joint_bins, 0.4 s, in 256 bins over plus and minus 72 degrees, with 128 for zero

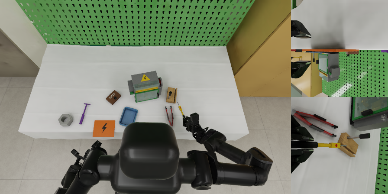R joints 16 -81 36 -123 -66 1 -23, 368 -288 93, 72 26 -64, 34 -94 0, 16. L joints 43 30 11 -72 87 34 -66, 182 356 1, 86 -50 0, 0 0 100, 50. Camera -21 12 1269, 43 0 -90, 3 -100 1

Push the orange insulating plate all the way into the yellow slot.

128 128 128 128 128 128 128 1 124 125 128 123 130 129 138 73
